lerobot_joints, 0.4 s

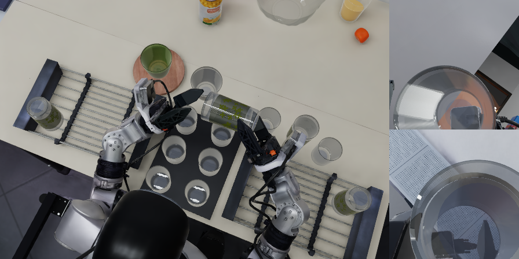R joints -26 -19 -17 -15 86 50 21, 319 -67 259, 52 74 42, 73 -13 -67, 55. L joints -25 7 16 -13 -76 45 -33, 314 47 262, 45 -65 60, -79 2 61, 82. Camera 41 -69 1020, 27 11 -95, 38 -93 0
{"right_j1.pos": -25.8, "right_j2.pos": -18.7, "right_j3.pos": -17.3, "right_j4.pos": -14.9, "right_j5.pos": 85.8, "right_j6.pos": 50.2, "right_j7.pos": 21.1, "right_grip.pos": 66, "left_j1.pos": -24.6, "left_j2.pos": 6.6, "left_j3.pos": 15.9, "left_j4.pos": -12.6, "left_j5.pos": -75.8, "left_j6.pos": 45.4, "left_j7.pos": -33.4, "left_grip.pos": 99}

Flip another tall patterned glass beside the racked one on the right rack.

{"right_j1.pos": -20.9, "right_j2.pos": -34.8, "right_j3.pos": -25.6, "right_j4.pos": -13.2, "right_j5.pos": 88.7, "right_j6.pos": 58.2, "right_j7.pos": 25.6, "right_grip.pos": 18, "left_j1.pos": -21.9, "left_j2.pos": 10.8, "left_j3.pos": 19.8, "left_j4.pos": -11.8, "left_j5.pos": -79.5, "left_j6.pos": 48.8, "left_j7.pos": -35.4, "left_grip.pos": 100}
